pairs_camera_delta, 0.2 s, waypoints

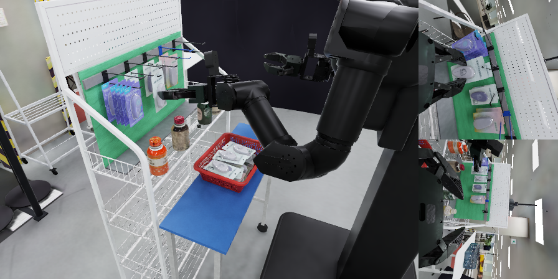R 205 -320 1129, -96 -21 20, 29 -59 76, 89. L -159 -159 961, -92 -5 39, 39 -27 88, 38. Camera 618, 0 -84 -54

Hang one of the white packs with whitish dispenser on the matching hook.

L: position x=-23 y=-5 z=+10 rotation rx=-0.1 ry=+0.0 rz=+0.1 grip=-15
